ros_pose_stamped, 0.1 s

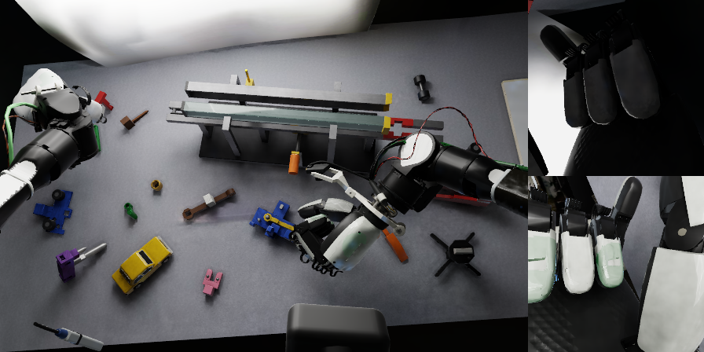R 283 52 73, 10 33 -94, 95 -31 0, 24, tips 48 98 68, 50 50 73, 23 76 8, 36 74 -7, 49 74 -22. L 486 469 99, 61 -29 -74, 45 89 2, 23, tips 27 -104 63, 26 -55 66, 13 -81 3, 28 -79 -10, 44 -78 -23. Camera 142 22 852, 28 12 -95, 7 -99 -11
right_pose: {position: {x: 0.2831, y: 0.0520, z: 0.0726}, orientation: {x: -0.797, y: -0.579, z: -0.140, w: 0.104}}
right_gripper: {position: 0.0237}
right_thumb: {thumb_x: 0.0484, thumb_y: 0.0976, thumb_z: 0.0681}
right_index: {index_x: 0.0500, index_y: 0.0496, index_z: 0.0730}
right_middle: {middle_x: 0.0232, middle_y: 0.0757, middle_z: 0.0083}
right_ring: {ring_x: 0.0357, ring_y: 0.0744, ring_z: -0.0072}
right_little: {little_x: 0.0489, little_y: 0.0745, little_z: -0.0222}
left_pose: {position: {x: 0.4858, y: 0.4685, z: 0.0991}, orientation: {x: 0.218, y: 0.908, z: -0.074, w: 0.351}}
left_gripper: {position: 0.0235}
left_thumb: {thumb_x: 0.0273, thumb_y: -0.1035, thumb_z: 0.0629}
left_index: {index_x: 0.0261, index_y: -0.0547, index_z: 0.0657}
left_middle: {middle_x: 0.0128, middle_y: -0.0807, middle_z: 0.0025}
left_ring: {ring_x: 0.0284, ring_y: -0.0793, ring_z: -0.0102}
left_little: {little_x: 0.0441, little_y: -0.0780, little_z: -0.0230}

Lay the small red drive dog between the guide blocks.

right_pose: {position: {x: 0.2831, y: 0.0522, z: 0.0726}, orientation: {x: -0.797, y: -0.578, z: -0.140, w: 0.103}}
right_gripper: {position: 0.0304}
right_thumb: {thumb_x: 0.0484, thumb_y: 0.0970, thumb_z: 0.0680}
right_index: {index_x: 0.0500, index_y: 0.0499, index_z: 0.0729}
left_pose: {position: {x: 0.4970, y: 0.4760, z: 0.0942}, orientation: {x: 0.197, y: 0.914, z: -0.068, w: 0.347}}
left_gripper: {position: 0.0290}
left_thumb: {thumb_x: 0.0273, thumb_y: -0.1028, thumb_z: 0.0627}
left_index: {index_x: 0.0261, index_y: -0.0554, index_z: 0.0654}
